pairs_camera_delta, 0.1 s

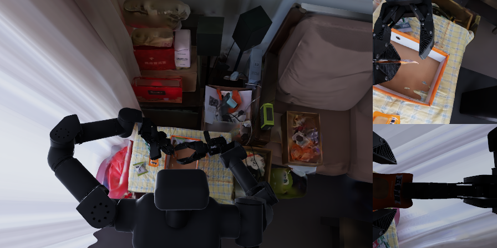R -56 161 1243, -97 24 2, -17 -75 64, 72. L -77 147 1221, 42 53 73, -89 38 24, 5. Camera 1417, 0 -33 -94

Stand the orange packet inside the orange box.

R: position x=+33 y=-7 z=+7 rotation rx=+0.9 ry=+2.0 rz=-1.3 grip=+5 | L: position x=+1 y=+6 z=-2 rotation rx=-0.3 ry=-3.5 rz=-3.6 grip=-5
